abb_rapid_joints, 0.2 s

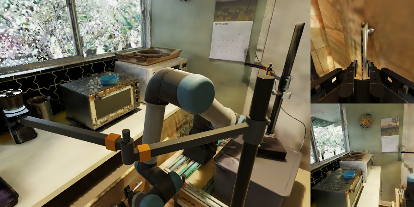R joints -95 -37 117 -161 -139 0, 93 469 -136, 74 -18 -65, 67 8 74, 22. Camera -422 823 642, 63 -65 -42, -72 -69 0
MoveAbsJ [-95.0,-36.7,117.3,-160.5,-139.2,-0.2], vmax, fine, tool0;
g_MoveTo 22.0;

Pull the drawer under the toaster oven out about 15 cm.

MoveAbsJ [-94.4,-37.1,117.4,-159.8,-138.9,0.3], vmax, fine, tool0;
g_MoveTo 21.7;
